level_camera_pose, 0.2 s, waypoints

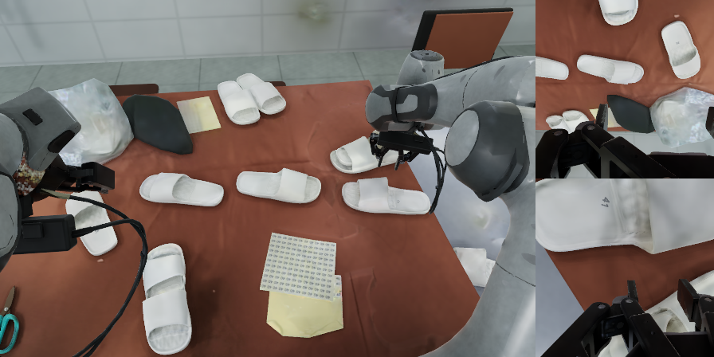R 341 788 745, -1 100 0, -96 -1 28, 42. L -294 452 373, -5 87 49, -100 -1 -8, 87. Camera 860, 0 75 66, 100 0 0
R585697436499600500404499528042 L426613343495587549400499492087

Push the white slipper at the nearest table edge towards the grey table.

R585706436499600500404499528042
